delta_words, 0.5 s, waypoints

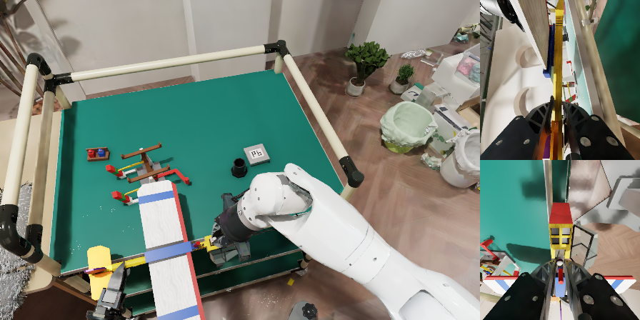R -48 704 267, -52 86 -1, 28 16 -95, 15. L -255 704 197, 14 -9 98, -17 98 12, 15. Camera 767, 1 82 58, 100 -1 0

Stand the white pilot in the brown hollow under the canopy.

R left 1 up 1 near 1 tipaway 0 close 15 L up 1 tipaway 0 close 15
